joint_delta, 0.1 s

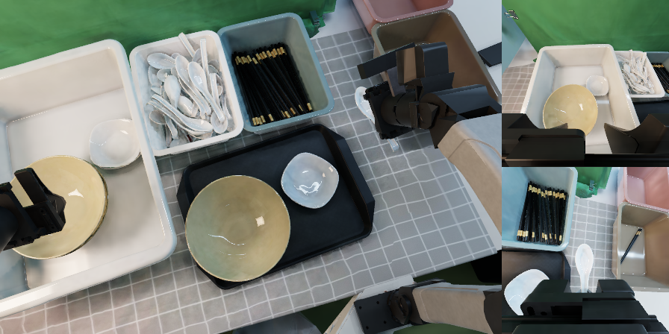R joints -4 92 77 -47 3 -12, 358 -343 151, 48 -8 -87, 10 -98 15, 11. L joints 1 74 78 -48 1 0, 333 304 249, 72 0 -69, 1 -100 1, 74. Camera 154 -12 766, 30 -7 -95, -26 -97 -1

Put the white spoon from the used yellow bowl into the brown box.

R462523511544545592489
